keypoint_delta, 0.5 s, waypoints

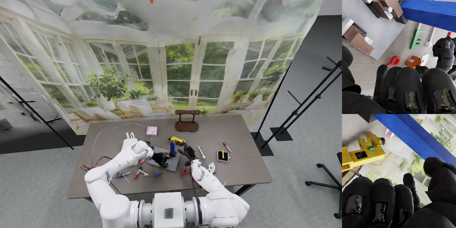R 59 1115 590, -95 1 32, -32 0 -95, 30, tips -20 -130 207, -8 -163 200, -10 -118 108, 4 -116 106, 15 -113 97. L -73 1151 493, 7 96 25, 95 1 -31, 50, tips -30 128 201, -13 179 193, -8 128 111, 4 125 96, 20 119 86. Camera 1268, -1 76 65, 100 1 0

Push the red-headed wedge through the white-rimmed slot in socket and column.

R671490501562608535539599558l500500500 L500500500504500499496500501t501500500i500499500m500500500
